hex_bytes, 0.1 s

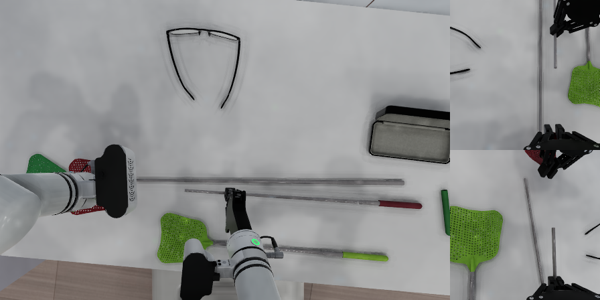R -9 790 -125, -17 89 43, 15 -41 90, 4. L -200 772 -108, 23 97 -9, 4 -11 -99, 11. Camera 860, -2 100 -5, 100 2 0

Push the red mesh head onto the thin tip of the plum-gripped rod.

800800800800800800FFF8F980B81E7DB7FD850FFF
